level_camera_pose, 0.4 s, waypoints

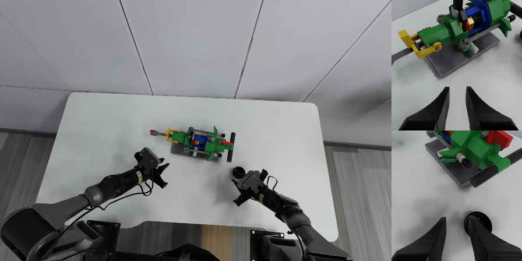R 156 871 159, -51 67 53, 72 0 69, 29. L -128 856 216, 55 68 49, 68 -3 -73, 23. Camera 958, -1 92 38, 100 1 0
R539718290449567553572500569029 L468714304555568549568497427023

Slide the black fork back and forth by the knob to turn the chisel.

R539718290449567553572500569030 L463718300567556548558501418022
